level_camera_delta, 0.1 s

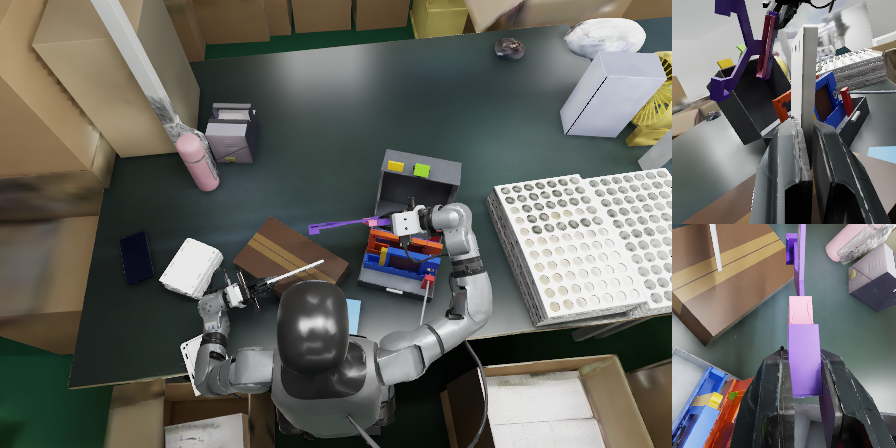R 92 846 460, -81 53 24, -11 -54 83, 14. L -176 954 354, 93 -25 29, 36 34 -87, 6. Camera 1120, -2 88 47, 100 2 0

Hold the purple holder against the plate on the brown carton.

R485498500500495500486 L500500500500500500494
